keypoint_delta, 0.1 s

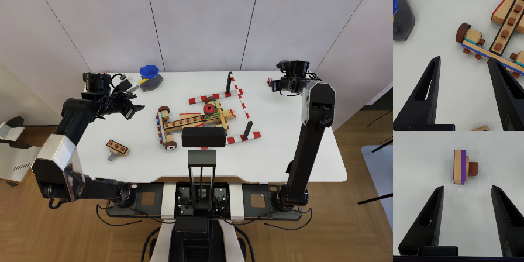R 370 818 696, -15 72 68, 98 1 20, 49. L -229 636 464, 44 68 58, 64 21 -74, 48. Camera 859, -2 88 47, 100 2 0

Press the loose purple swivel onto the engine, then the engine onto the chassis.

R499500501504500501495500499 L500500500503501497497499503
